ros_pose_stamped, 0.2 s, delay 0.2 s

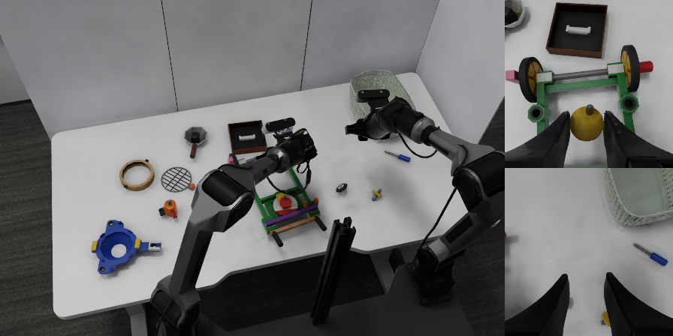R 350 -245 184, 49 -5 -87, -11 -99 -1, 30. L 361 -5 126, 53 11 -84, 8 -99 -9, 28. Camera -433 230 1231, 57 -12 -81, -21 -98 0
right_pose: {position: {x: 0.3496, y: -0.2446, z: 0.1840}, orientation: {x: 0.966, y: -0.056, z: 0.252, w: 0.010}}
right_gripper: {position: 0.0303}
left_pose: {position: {x: 0.3610, y: -0.0051, z: 0.1256}, orientation: {x: -0.958, y: -0.026, z: -0.280, w: 0.052}}
left_gripper: {position: 0.0280}

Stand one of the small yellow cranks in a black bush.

right_gripper: {position: 0.0311}
left_pose: {position: {x: 0.3836, y: -0.0434, z: 0.1204}, orientation: {x: -0.942, y: -0.079, z: -0.322, w: 0.045}}
left_gripper: {position: 0.0000}
